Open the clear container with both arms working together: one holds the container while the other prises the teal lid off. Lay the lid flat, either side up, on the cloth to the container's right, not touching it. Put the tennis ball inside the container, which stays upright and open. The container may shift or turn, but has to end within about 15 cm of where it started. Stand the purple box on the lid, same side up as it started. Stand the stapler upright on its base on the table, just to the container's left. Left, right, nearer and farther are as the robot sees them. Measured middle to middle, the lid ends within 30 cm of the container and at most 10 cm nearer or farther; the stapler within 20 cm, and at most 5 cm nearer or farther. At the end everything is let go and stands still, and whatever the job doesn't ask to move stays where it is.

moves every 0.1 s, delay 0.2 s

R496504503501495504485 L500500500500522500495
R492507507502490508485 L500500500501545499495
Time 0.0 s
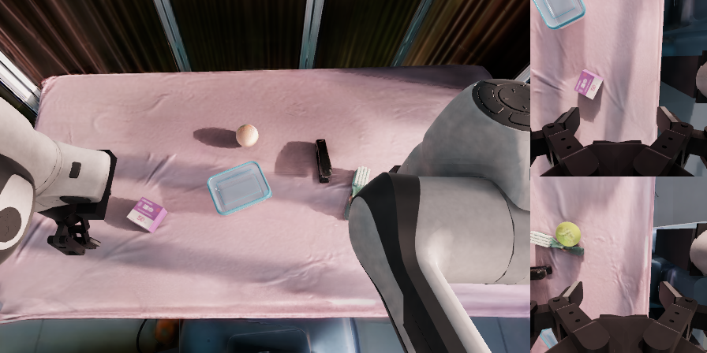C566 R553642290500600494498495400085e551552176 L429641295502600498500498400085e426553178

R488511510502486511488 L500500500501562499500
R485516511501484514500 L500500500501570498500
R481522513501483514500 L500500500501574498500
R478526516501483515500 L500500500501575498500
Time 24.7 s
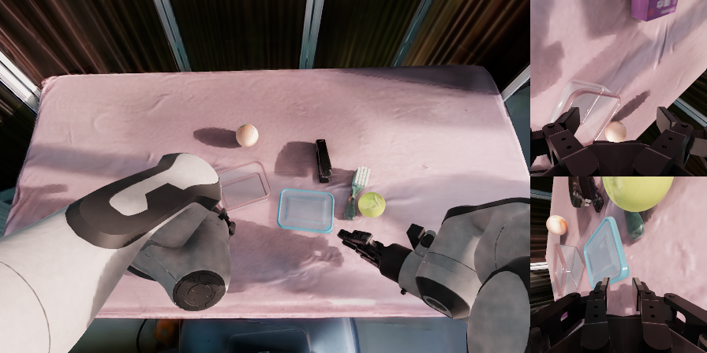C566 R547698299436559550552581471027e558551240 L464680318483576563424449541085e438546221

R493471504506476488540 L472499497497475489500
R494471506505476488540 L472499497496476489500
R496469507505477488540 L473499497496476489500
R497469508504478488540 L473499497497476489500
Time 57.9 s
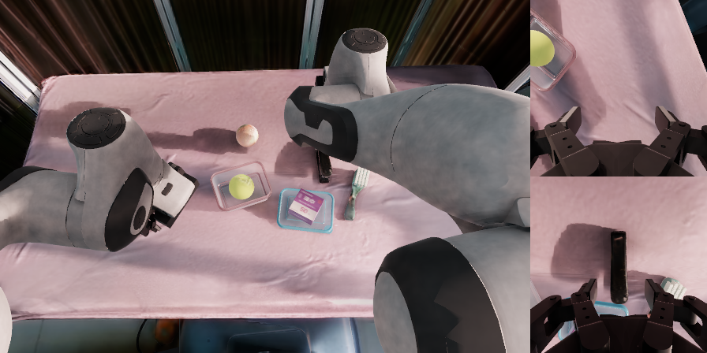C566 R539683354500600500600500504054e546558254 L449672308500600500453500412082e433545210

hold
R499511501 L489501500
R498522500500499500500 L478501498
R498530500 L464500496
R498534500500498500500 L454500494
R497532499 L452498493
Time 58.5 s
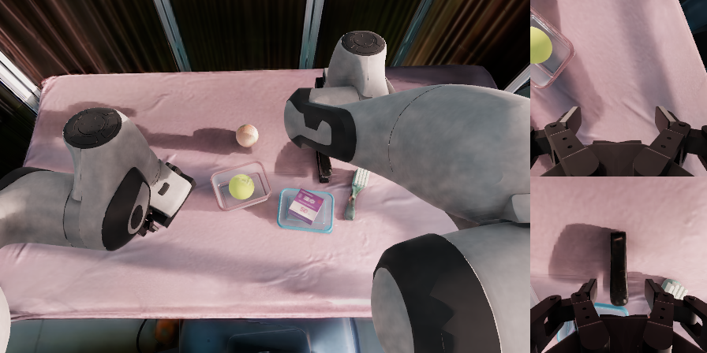C566 R539687354500600500600500504054e546559256 L445672308501600499453500411082e433545210

R498529500 L451496492
R498525500 L450495491
R499523501 L450495490
R499520501 L449495490
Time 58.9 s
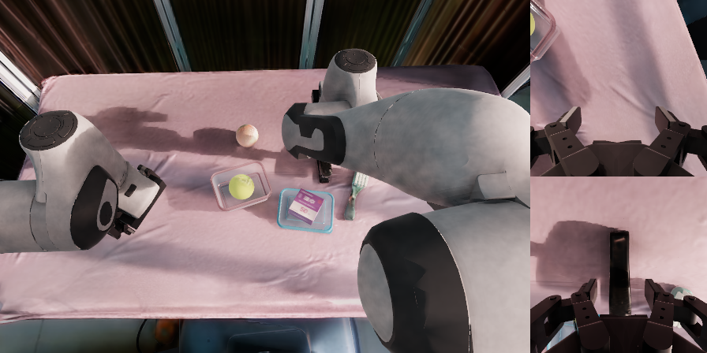C566 R539697353501600499600499505054e545562261 L431673307502600499455500411082e432545209

R499519501 L448495489
R499518501 L449496490
R498512502 L453496490
R498507502 L459496491
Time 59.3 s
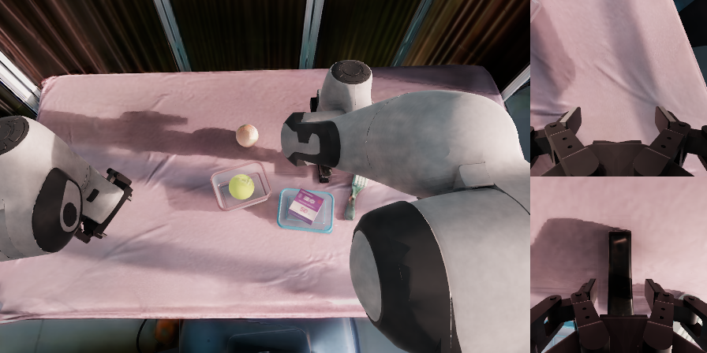C566 R539703353501600499600499505054e544565264 L416673305502600499455500411082e430545208

R498502503 L466496492
R498500503 L472496493
R499499503 L476497494
R499499503 L483497495
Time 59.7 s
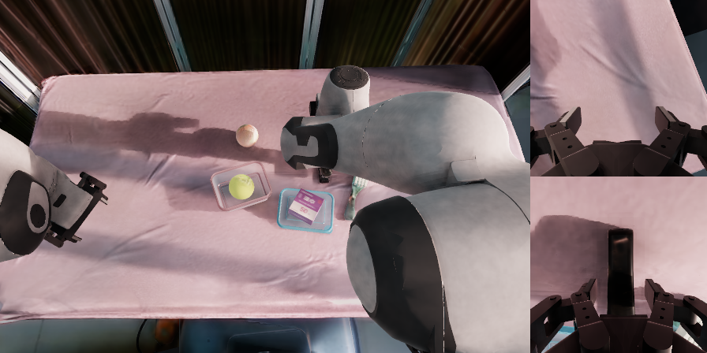C566 R539704353501600499600499505054e544566265 L406673303502600500455501411082e429545208

R499499503501499501460 L485497496
R499500502500499501460 L486497496
R499500501500500501460 L485497496
R498500501500500501460 L484497496
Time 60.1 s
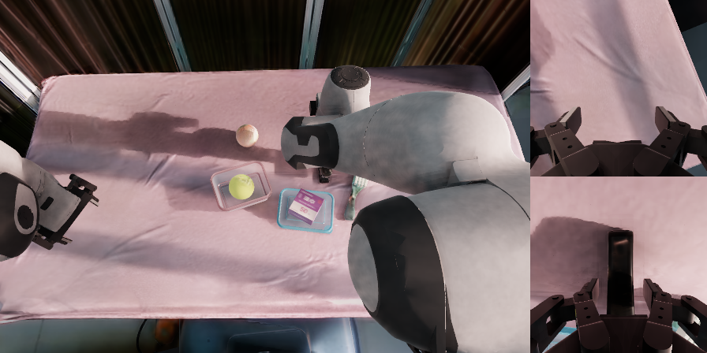C566 R539704353501600500600499506042e545566265 L403673302502600500454501411082e429545207

R499501501500500501467 L484497497
R499501500500500500475 L485497497
R500500501500500500478 L488497498
R500499501500500500478 L491497498
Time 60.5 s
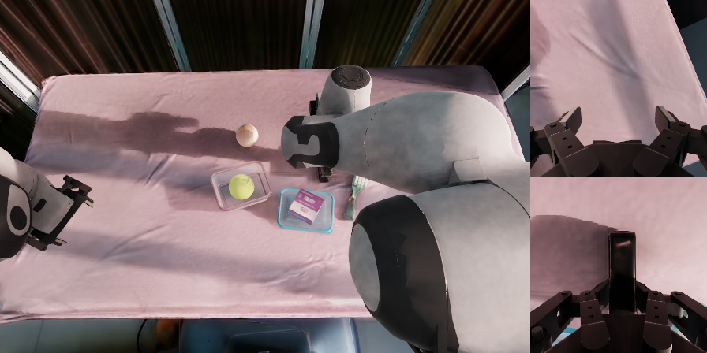C566 R539704353500600500600500506022e545566265 L400673302502600500454501411082e428545207

R500498501500500500479 L493497499
R500498501 L494497499
L494497499
L494497499
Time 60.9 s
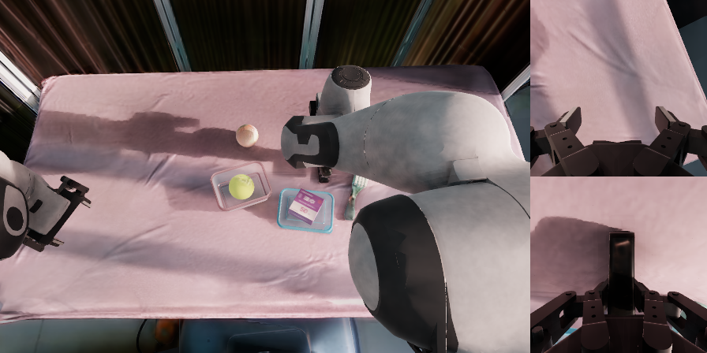C566 R539704353500600500600500506022e545566265 L399673301502600500454501411082e428545207

L495497499
L497497500
L500497501
L502498501
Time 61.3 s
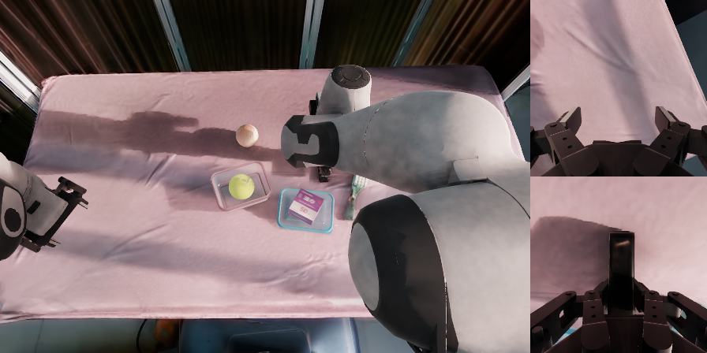C566 R539704354500600500600500506022e545566265 L397672301500600500453500412082e428545207

L503499500
L502499499
hold
hold
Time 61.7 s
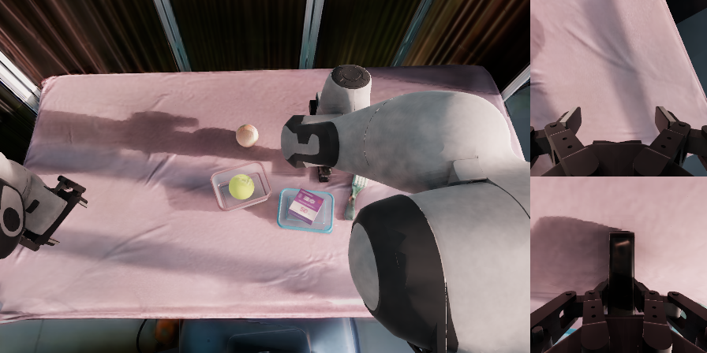C566 R539704354500600500600500506022e545566265 L397672301500600500453500412082e428545207

hold
hold
hold
hold
hold
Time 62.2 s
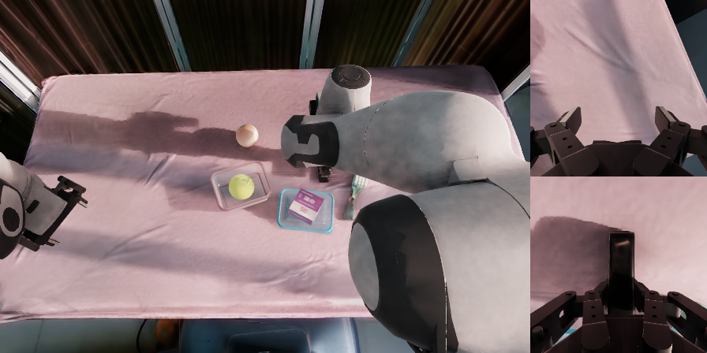C566 R539704353500600500600500506022e545566265 L397672301500600500453500412082e428545207

hold
R500487500
R500474500
R500453500
R500435499
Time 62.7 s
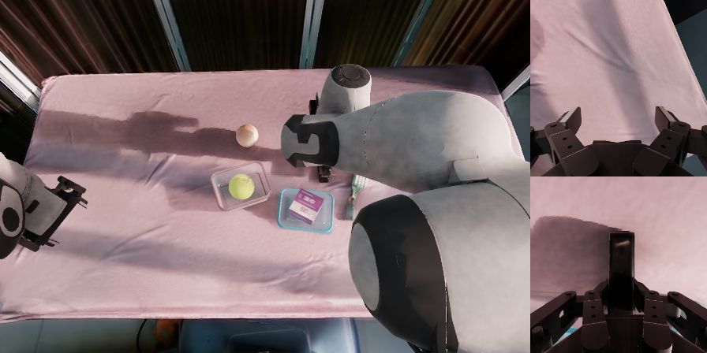C566 R539703354500600499600500506022e545565264 L397672301501600500453500412082e428545207

R485432494
R471436489501498499490
R458459485
R451480482501498498490
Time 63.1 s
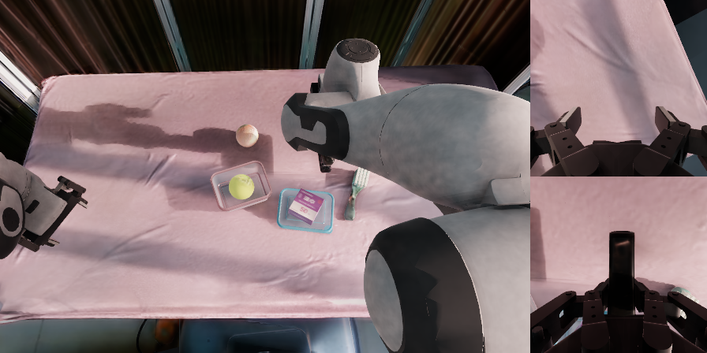C566 R536685354498600499600502507022e545560257 L397672301501600500453500412082e428545207

R451496481500499497490
R467505483500500497490
R470505484500500497490
R469504485501500497490
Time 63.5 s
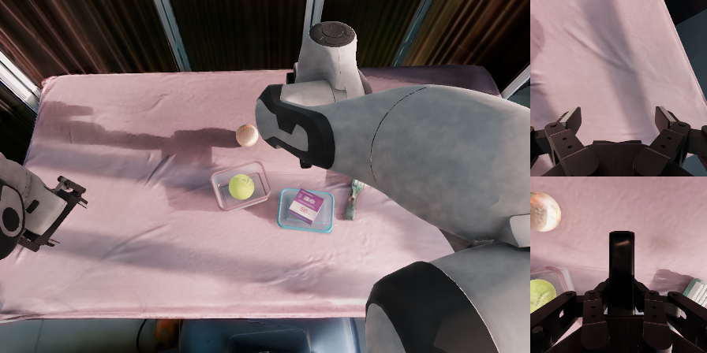C566 R520679351497600499599503511022e543556252 L397672301501600500453500412082e428545207

R463502486501500497490
R470502488501500497490
R467502488502500497490
R466502488502500497490
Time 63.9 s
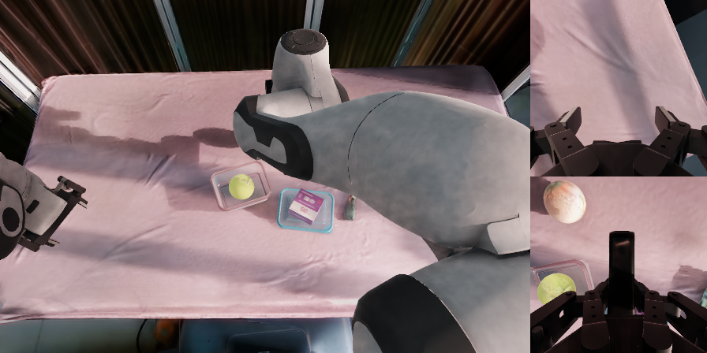C566 R509680347497600498599503513022e541556251 L397672301501600500453500412082e428545207

R461502488502500497490
R470502491502500497490
R467502491502500497490
R465502492502500497490
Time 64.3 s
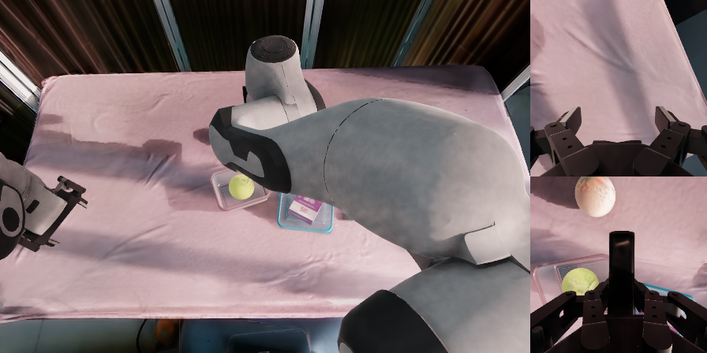C566 R498680343498600498599503515022e538556250 L397672301501600500453500412082e428545207

R459502493502500498490
R467502496
R465504496501500498490
R463505496501500497490
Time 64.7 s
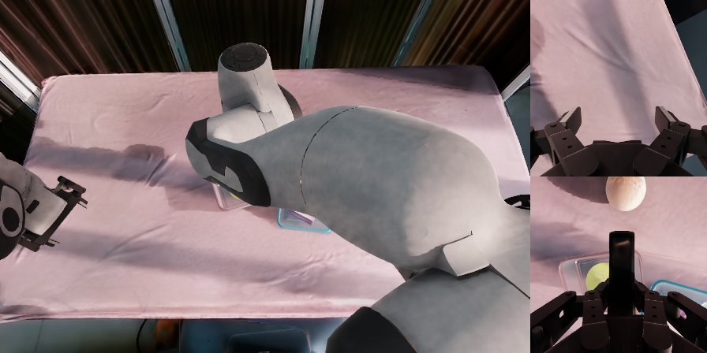C566 R488679340497600499599503517022e535557249 L397672301501600500453500412082e428545207

R458505495501499497490
R466505497501500497490
R463505496501500497490
R462505496501500497490
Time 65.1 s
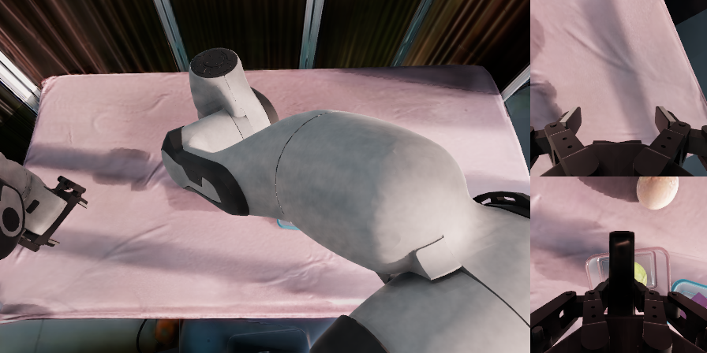C566 R477679337497600499598503519022e532558250 L397672301501600500453500412082e428545207

R457505495502500497490
R465505497
R463506497502500498490
R462508496501499498490
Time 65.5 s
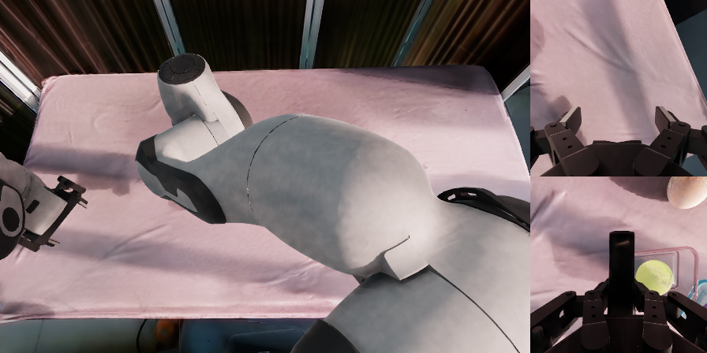C566 R466679334498600499598502521022e529559251 L397672301501600500453500412082e428545207

R457509496
R466508498501500497490
R470520499502500497490
R474532500502501497490
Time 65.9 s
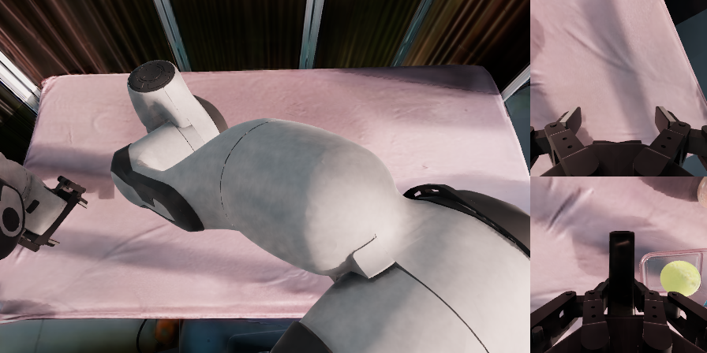C566 R455680331498600498597503524022e525562252 L397672301501600500453500412082e428545207

R480533501502501498490
R485539504502502498490
R489539506503502499490
R492537507503502499490
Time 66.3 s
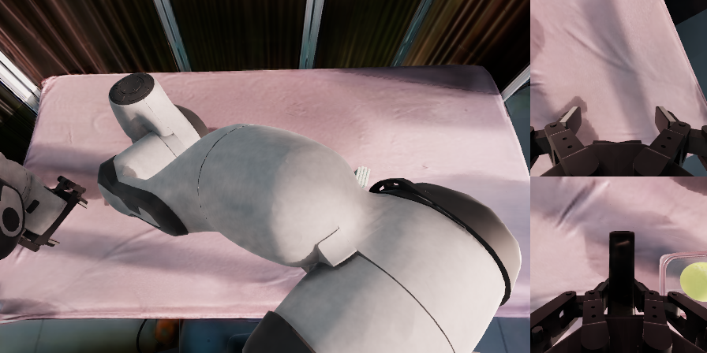C566 R450687329499600497597501525022e521566255 L397672301501600500453500412082e428545207

R493531507504502499490
R493526507504501500490
R494522507504501500490
R494519507504501500490
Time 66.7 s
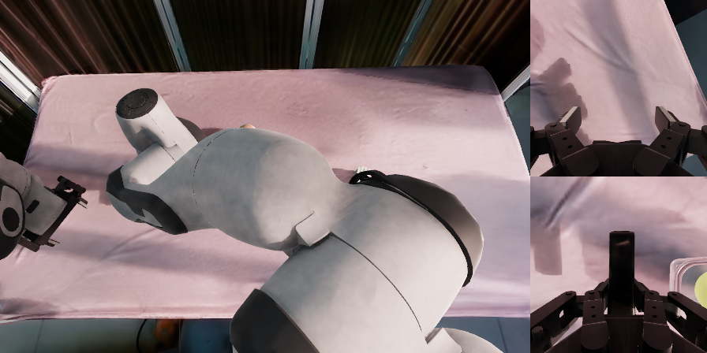C566 R449695329500600496597501524022e519569259 L397672301501600500453500412082e428545207

R495517507504501499490
R495513507504502499490
R495513507504502499490
R495513507504502499490
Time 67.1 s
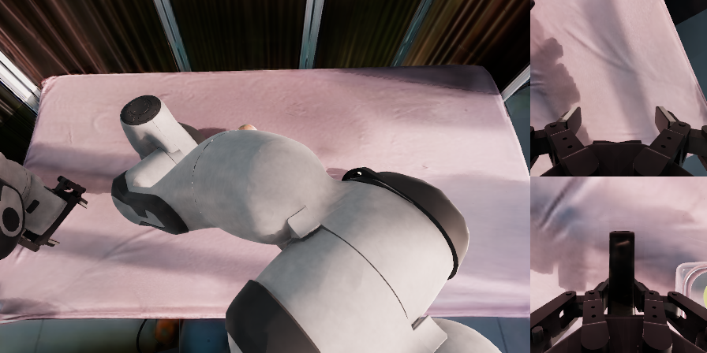C566 R449699329500600496597501524022e518572260 L397672301501600500453500412082e428545207

R496515507504501499490
R496515506505501499490
R496513506505501500490
R496510506504502500490
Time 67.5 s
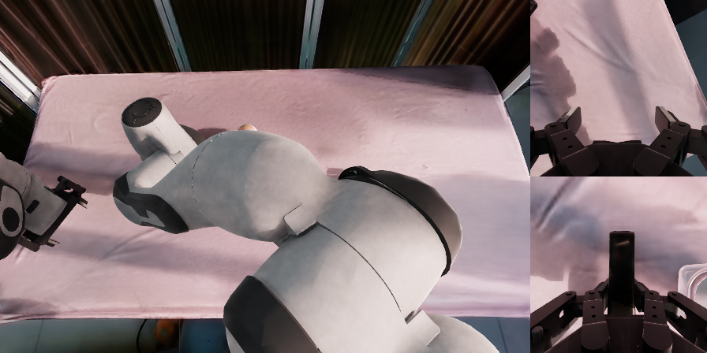C566 R449702329500600496597501524022e517573261 L397672301501600500453500412082e428545207

R496507506504502499490
R497506506504502499490
R497505506504502499490
R497506505504501499490
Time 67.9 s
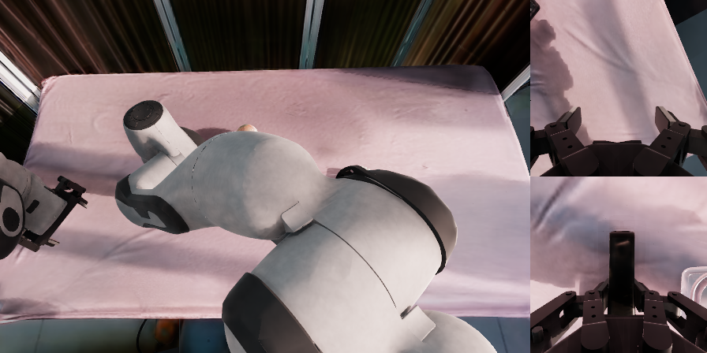C566 R449703329499600496597502524022e517574262 L398672301500600500453500412082e428545207

R497506504503501499490
R497505502
R498503502
R499500502
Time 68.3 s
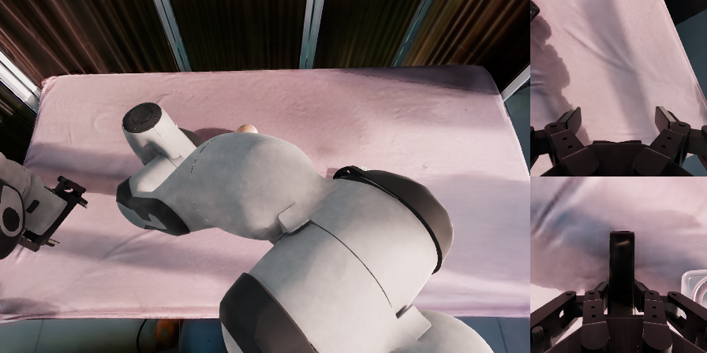C566 R448704330500600499597500523022e516574262 L398672301500600500453500412082e428545207

hold
hold
hold
hold
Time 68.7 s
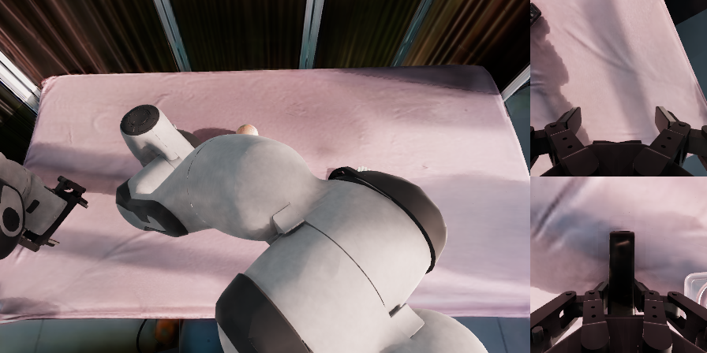C566 R448704331500600500597500523022e515575262 L398672301500600500453500412082e428545207

R501500498
R501500498
R501500498
R501500498
R501500498
R501499498500500500525
R501499498500500500525
R501498498500500500524
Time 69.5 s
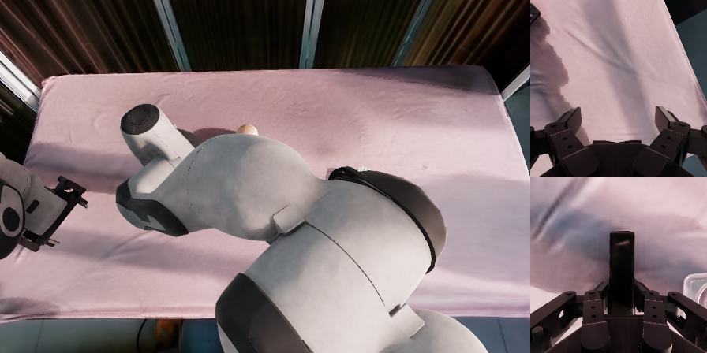C566 R448704331500600500597500523022e515575262 L398672301500600500453500412082e428545207

R501497498500500500516
R501488498500500500508
R501479498
R501464498
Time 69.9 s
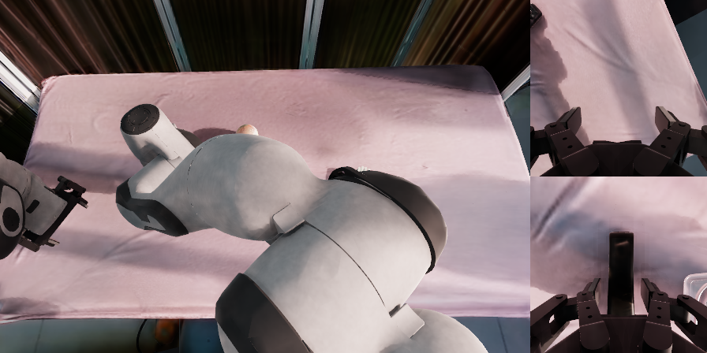C566 R448704331500600500597500523046e516574261 L398672301500600500453500412082e428545207

R502452496
R502445494
R502444493
R503454493
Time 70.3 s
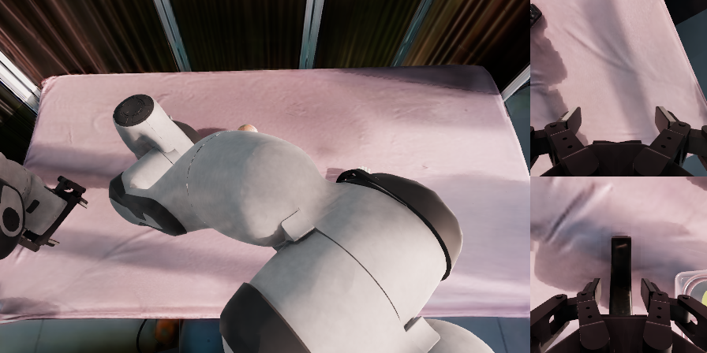C566 R447693333500600502597499523046e517570259 L398672301500600500453500412082e428545207

R503465493497500501500
R503481493497500501500
R503492493496500501500
R503499493496500501500
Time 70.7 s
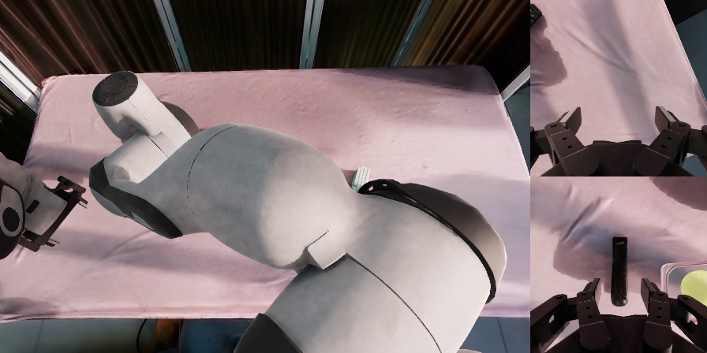C566 R447680333501600503597499523046e520565254 L397672301500600500453500412082e428545207

R502501493496500501500
R501501493496500501500
R501501493496500501500
R501501495497499501500
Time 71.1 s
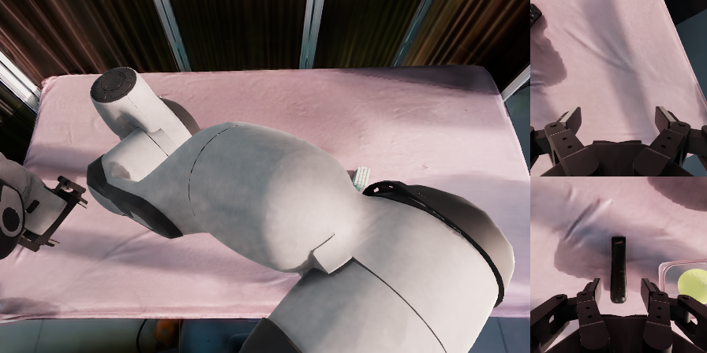C566 R447680332501600502597499523046e521565254 L397672301500600500453500412082e428545207

R501500497
R501500498
hold
hold
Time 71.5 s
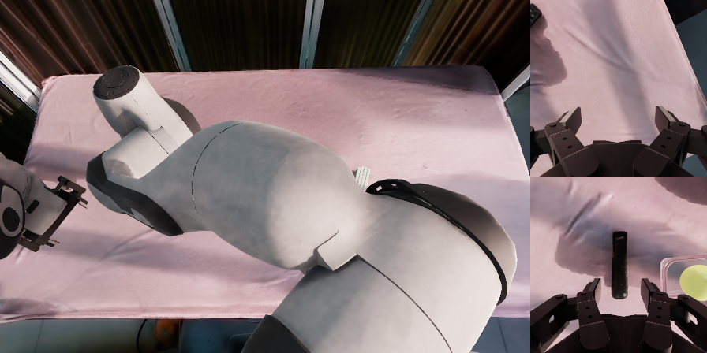C566 R448680331500600500597500523046e521565254 L397672301500600500453500412082e428545207

hold
hold
hold
hold
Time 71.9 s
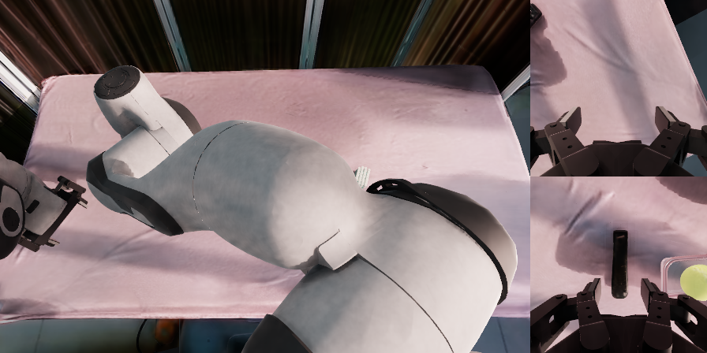C566 R448680331500600500597500524046e521565254 L397672301500600500453500412082e428545207

hold
hold
hold
hold
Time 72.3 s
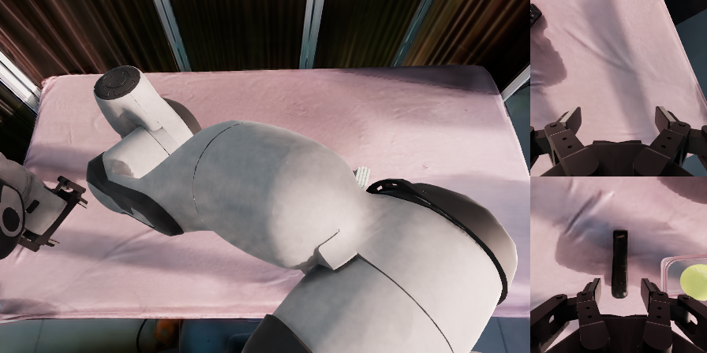C566 R448680331500600500597500524046e521565254 L397672301500600500453500412082e428545207

hold
hold
hold
hold
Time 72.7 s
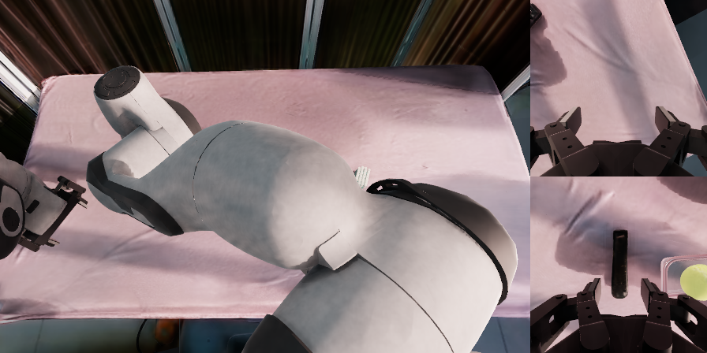C566 R448680331500600500597500524046e521565254 L397672301500600500453500412082e428545207

hold
hold
hold
hold
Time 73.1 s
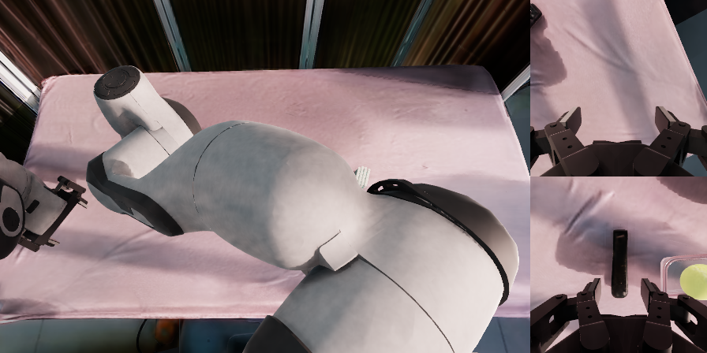C566 R448680331500600500597500524046e521564254 L397672301500600500453500412082e428545207

done
